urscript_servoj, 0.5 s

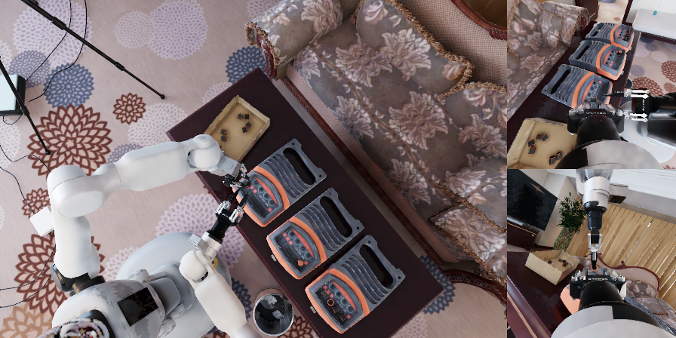R joints 17 68 -68 115 70 -21 66, 560 138 170, 90 42 -9, 41 -78 47, 39. L joints 100 71 -43 -82 -107 18 47, 594 157 169, 25 -39 -89, -88 -48 -4, 19. Camera 500 -24 1447, 11 16 -98, 84 -55 0
servoj([0.2987, 1.1831, -1.1800, 2.0079, 1.2184, -0.3669, 1.1575]) # right
rq_move(158) # right
servoj([1.7405, 1.2393, -0.7481, -1.4267, -1.8655, 0.3074, 0.8198]) # left
rq_move(208) # left

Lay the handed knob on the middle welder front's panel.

servoj([0.3081, 1.2286, -1.1802, 1.8814, 1.2075, -0.3357, 1.0762]) # right
rq_move(238) # right
servoj([1.7405, 1.2393, -0.7489, -1.4271, -1.8657, 0.3082, 0.8193]) # left
rq_move(236) # left
